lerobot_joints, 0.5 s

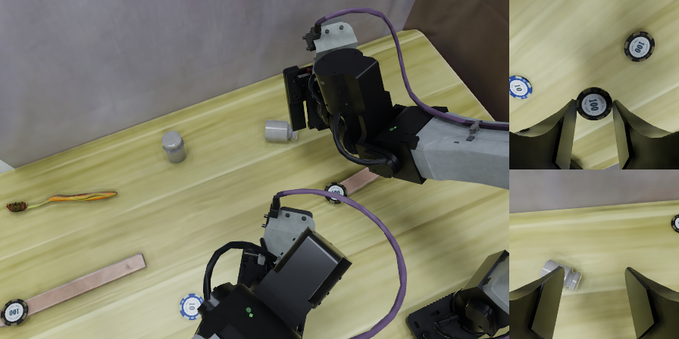R joints 21 86 43 11 26 12, 398 -178 118, 87 -13 -47, -12 -99 4, 66. L joints -66 77 49 -40 -13 -28, 128 26 80, 35 -24 -91, -58 -82 -1, 39. Camera 56 80 702, 40 -18 -90, -41 -91 0
{"right_j1.pos": 21.1, "right_j2.pos": 85.9, "right_j3.pos": 43.3, "right_j4.pos": 11.3, "right_j5.pos": 25.7, "right_j6.pos": 11.9, "right_grip.pos": 75, "left_j1.pos": -65.7, "left_j2.pos": 76.9, "left_j3.pos": 48.6, "left_j4.pos": -40.0, "left_j5.pos": -12.6, "left_j6.pos": -28.0, "left_grip.pos": 45}

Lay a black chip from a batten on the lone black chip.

{"right_j1.pos": 11.4, "right_j2.pos": 82.5, "right_j3.pos": 36.8, "right_j4.pos": 25.1, "right_j5.pos": -3.7, "right_j6.pos": -1.8, "right_grip.pos": 74, "left_j1.pos": -75.9, "left_j2.pos": 90.2, "left_j3.pos": 52.7, "left_j4.pos": -31.8, "left_j5.pos": -20.3, "left_j6.pos": -40.5, "left_grip.pos": 29}
